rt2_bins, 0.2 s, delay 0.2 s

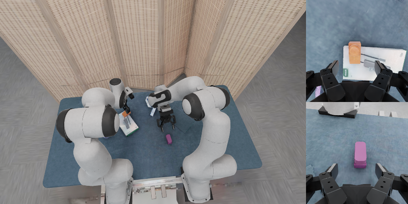R 319 -100 60, -73 -15 -66, -21 98 1, 72. L 480 217 118, 0 -1 -100, -80 -60 0, 70. Camera -147 21 1190, 53 -2 -85, -6 -100 -1

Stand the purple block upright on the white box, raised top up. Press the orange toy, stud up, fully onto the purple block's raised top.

0 128 128 128 128 128 128 39 128 128 128 128 128 128 45
